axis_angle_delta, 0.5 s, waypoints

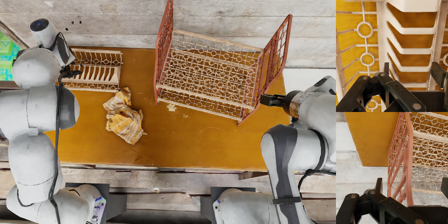R 353 -391 399, 50 -1 -87, 1 100 0, 88. L 613 458 61, -2 4 -100, 100 -1 -2, 66. Camera 54 -43 1131, 31 1 -95, 3 -100 -1

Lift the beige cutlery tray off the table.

left position: 0.2 0.0 0.1; rotation: 0.09 -0.99 0.06 0.2; gripper: 1.9
